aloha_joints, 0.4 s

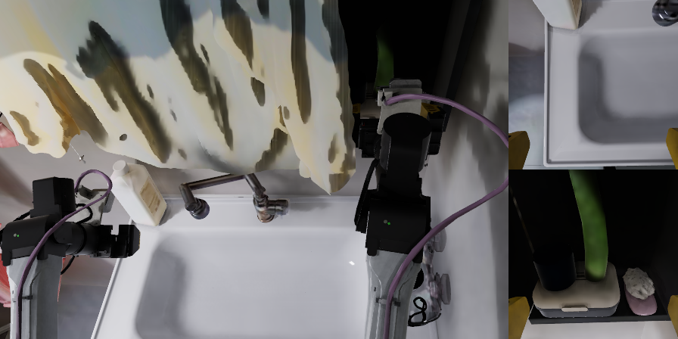R joints -8 84 110 -35 -7 -1, 420 -272 500, 99 -2 -16, -2 -100 -1, 93. L joints 13 77 97 -83 5 10, 275 277 294, 45 1 -89, 2 -100 0, 94. Camera -100 -189 1035, 59 19 -79, 11 -98 -16
[0.225, 1.348, 1.686, -1.449, 0.089, 0.181, 0.99, -0.142, 1.470, 1.924, -0.614, -0.123, -0.010, 0.99]

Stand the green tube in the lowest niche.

[0.225, 1.348, 1.686, -1.449, 0.089, 0.181, 1.00, -0.166, 1.394, 1.870, -0.693, -0.153, -0.033, 1.00]
